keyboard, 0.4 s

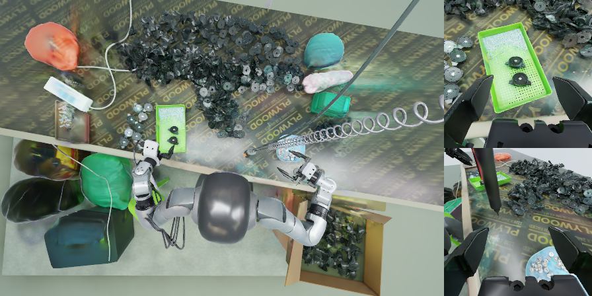R 268 682 -8, -76 35 54, 58 1 81, 81. L -257 710 63, 23 67 71, 95 0 -30, 81. Camera 851, 0 100 6, 100 0 0

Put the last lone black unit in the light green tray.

esc
